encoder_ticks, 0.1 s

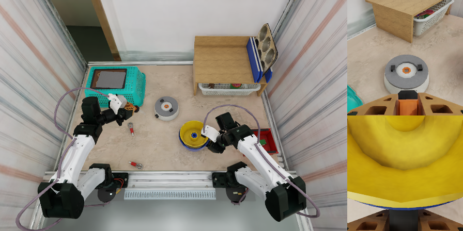R joints 23 53 36 -58 -13 -35, 151 -205 84, 15 30 -94, 86 -51 -3, 18. L joints -3 54 37 -10 46 20, 283 171 222, 58 -74 -33, -78 -62 1, 14. Camera -168 -28 960, 48 1 -88, 0 -100 -1
2305,2649,2461,1388,1896,1645,18,2019,2659,2465,1932,2573,2278,14

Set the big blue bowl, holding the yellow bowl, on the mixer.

2303,2658,2609,1293,1874,1641,0,2019,2659,2465,1932,2573,2278,0
